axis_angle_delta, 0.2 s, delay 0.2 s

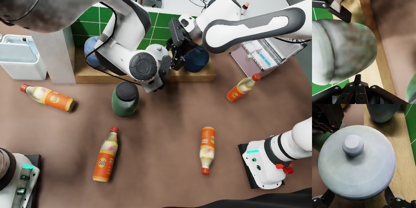R 412 -47 185, -2 45 -89, 100 6 1, 90. L 376 62 192, 62 -16 -77, -74 21 -64, 0. Camera -121 199 815, 44 -25 -86, -10 -97 23

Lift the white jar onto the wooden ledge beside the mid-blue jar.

right position: 3.4 6.5 -1.2; rotation: 0.55 0.53 0.65 0.8
left position: 4.3 4.4 -0.6; rotation: -0.69 -0.25 -0.68 1.4; gripper: 0.0
